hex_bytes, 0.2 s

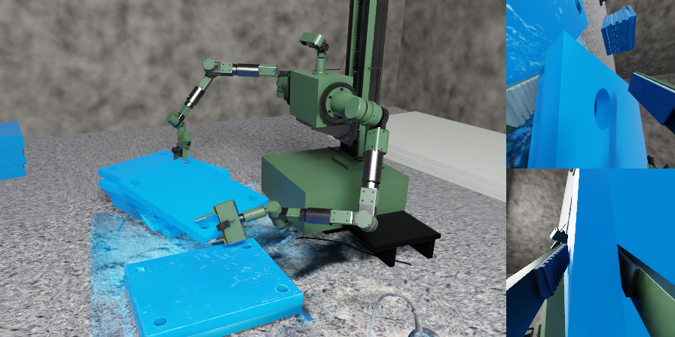R -338 713 2032, 14 42 -90, -42 85 33, 50. L -190 801 1505, -94 34 -2, -33 -91 26, 86. Camera 965, 0 34 94, 100 0 0

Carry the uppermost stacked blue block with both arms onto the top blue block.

7F27EA7FA7FC81D81BE518038017F3800800800001
